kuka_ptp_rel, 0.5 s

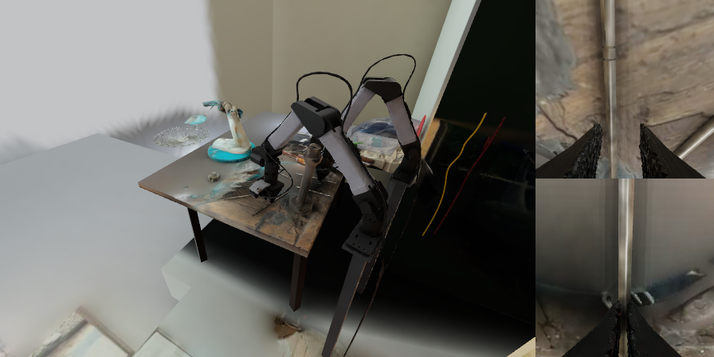R joints 26 123 58 -16 2 12, 327 -83 23, 16 3 -99, 21 -98 0, 7. L joints -4 136 86 -38 -3 -90, 417 207 26, 2 5 -100, 100 -9 2, 33. Camera -78 815 645, 53 -64 -55, -77 -64 0

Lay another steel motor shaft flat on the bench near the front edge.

R: PTP_REL {A1 0.03, A2 -0.12, A3 -0.36, A4 0.41, A5 -0.02, A6 0.04}
R: GRIP(0.0)
L: PTP_REL {A1 -0.03, A2 0.08, A3 0.01, A4 0.03, A5 -0.08, A6 -0.04}
L: GRIP(33.5)
